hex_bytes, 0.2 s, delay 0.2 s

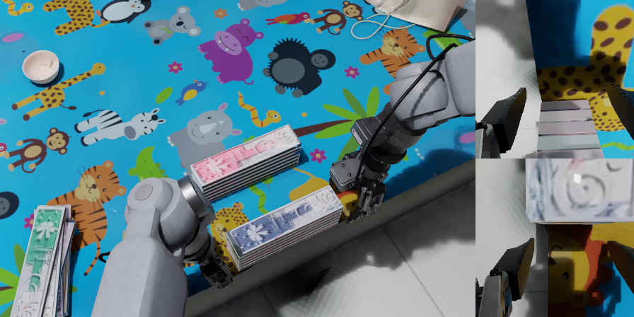R 192 1000 480, -27 95 -13, -45 0 89, 69. L -29 1002 369, 27 95 14, -45 0 89, 70. Camera 1015, 0 86 50, 100 0 0

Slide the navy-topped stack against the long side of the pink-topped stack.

84180580E7FF8107FDDBC7C98018108017F0800DC7
